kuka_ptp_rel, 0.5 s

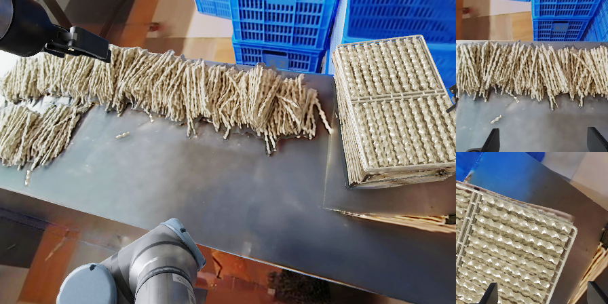R joints -70 -72 -120 -67 86 74, 428 -314 248, 20 0 -98, -80 -57 -16, 87. L joints -45 -53 -111 -85 70 42, 373 359 415, 48 0 -88, -2 -100 -1, 88. Camera 73 0 757, 41 20 -89, 22 -97 -11

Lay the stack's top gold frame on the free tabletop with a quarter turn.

R: PTP_REL {A1 0.33, A2 -3.59, A3 -1.57, A4 2.09, A5 0.95, A6 11.62}
